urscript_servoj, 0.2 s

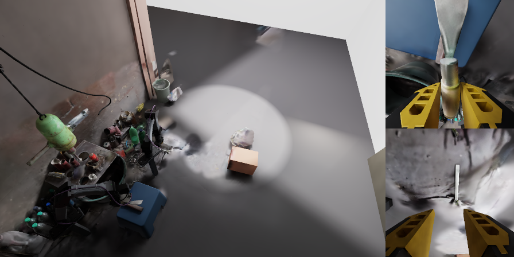R joints -53 148 51 6 1 -76, 158 -576 -221, -2 1 -100, 40 -92 -2, 47. L joints -115 117 82 -59 0 23, -152 37 35, 3 7 -100, -67 74 3, 29. Camera -842 3 1418, 43 -46 -78, -74 -68 0
servoj([-0.9286, 2.5815, 0.8851, 0.1069, 0.0139, -1.3335]) # right
rq_move(127) # right
servoj([-2.0127, 2.0427, 1.4347, -1.0372, 0.0008, 0.4039]) # left
rq_move(176) # left

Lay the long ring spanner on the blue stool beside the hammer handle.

servoj([-0.9707, 2.6798, 0.9998, 0.0942, 0.0150, -1.4180]) # right
rq_move(129) # right
servoj([-2.0471, 2.0887, 1.4921, -1.0245, -0.0181, 0.5202]) # left
rq_move(255) # left
